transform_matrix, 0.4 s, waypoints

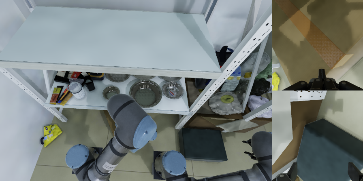R 179 -886 -151, 43 45 -78, -77 -27 -58, 87. L 277 7 -130, 38 50 -78, -24 -76 -60, 1. Camera -88 -47 1029, 52 2 -85, 6 -100 2
right matrix: 0.470 -0.771 0.429 0.179 -0.852 -0.269 0.448 -0.886 -0.230 -0.576 -0.784 -0.151; gripper: 0.087
left matrix: 0.894 -0.240 0.378 0.277 -0.414 -0.762 0.498 0.007 0.168 -0.602 -0.781 -0.130; gripper: 0.001

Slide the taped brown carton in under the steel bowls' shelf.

right matrix: 0.373 -0.777 0.507 0.187 -0.842 -0.054 0.537 -0.897 -0.390 -0.627 -0.675 -0.260; gripper: 0.088
left matrix: 0.852 -0.447 0.272 0.243 -0.496 -0.525 0.692 0.140 -0.167 -0.725 -0.669 -0.127; gripper: 0.000
